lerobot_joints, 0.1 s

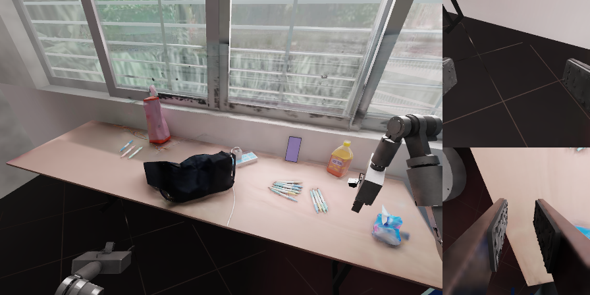R joints 159 -63 -105 -65 31 130 -51, 555 -480 208, 0 0 -100, 79 -61 0, 21. L joints -81 -89 104 -102 17 46 -20, 558 419 -47, 75 0 -67, 0 -100 -1, 94. Torso joints 310. Base. Head 0 34. Camera 57 1 791, 83 -1 -55, -1 -100 0
{"right_j1.pos": 158.6, "right_j2.pos": -63.3, "right_j3.pos": -104.7, "right_j4.pos": -65.0, "right_j5.pos": 31.2, "right_j6.pos": 129.8, "right_j7.pos": -50.8, "right_grip.pos": 23, "left_j1.pos": -80.6, "left_j2.pos": -89.2, "left_j3.pos": 104.4, "left_j4.pos": -101.6, "left_j5.pos": 16.7, "left_j6.pos": 46.0, "left_j7.pos": -19.8, "left_grip.pos": 100, "t1.pos": 310.4, "forward.pos": 0.0, "left.pos": 0.0, "turn_left.pos": 0.0, "pan.pos": 0.0, "tilt.pos": 33.7}

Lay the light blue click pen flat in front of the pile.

{"right_j1.pos": 158.7, "right_j2.pos": -63.3, "right_j3.pos": -104.7, "right_j4.pos": -65.0, "right_j5.pos": 31.3, "right_j6.pos": 129.8, "right_j7.pos": -50.7, "right_grip.pos": 23, "left_j1.pos": -80.6, "left_j2.pos": -89.2, "left_j3.pos": 104.4, "left_j4.pos": -101.6, "left_j5.pos": 16.7, "left_j6.pos": 46.0, "left_j7.pos": -19.8, "left_grip.pos": 100, "t1.pos": 310.4, "forward.pos": 9.9, "left.pos": -0.2, "turn_left.pos": 0.9, "pan.pos": 0.0, "tilt.pos": 33.7}
